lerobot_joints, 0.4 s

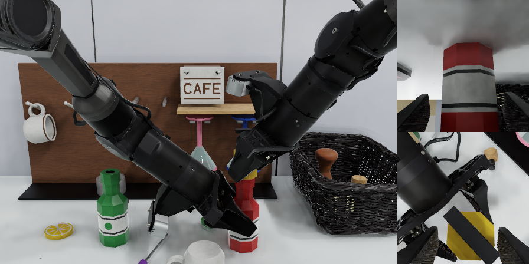R joints 27 104 -67 29 27 -46, 380 -55 137, 37 46 -81, 77 -64 -2, 56. L joints -27 132 -84 -76 44 -60, 384 -49 51, 5 -77 -64, 100 6 0, 66. Camera -185 29 355, 96 -2 -28, -2 -100 0
{"right_j1.pos": 27.0, "right_j2.pos": 104.1, "right_j3.pos": -67.3, "right_j4.pos": 28.6, "right_j5.pos": 26.8, "right_j6.pos": -46.1, "right_grip.pos": 56, "left_j1.pos": -27.1, "left_j2.pos": 132.3, "left_j3.pos": -83.8, "left_j4.pos": -75.6, "left_j5.pos": 43.7, "left_j6.pos": -59.7, "left_grip.pos": 66}

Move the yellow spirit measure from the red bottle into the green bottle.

{"right_j1.pos": 27.0, "right_j2.pos": 103.9, "right_j3.pos": -67.9, "right_j4.pos": 28.9, "right_j5.pos": 26.6, "right_j6.pos": -46.6, "right_grip.pos": 56, "left_j1.pos": -27.3, "left_j2.pos": 132.5, "left_j3.pos": -83.7, "left_j4.pos": -75.7, "left_j5.pos": 42.5, "left_j6.pos": -59.7, "left_grip.pos": 66}
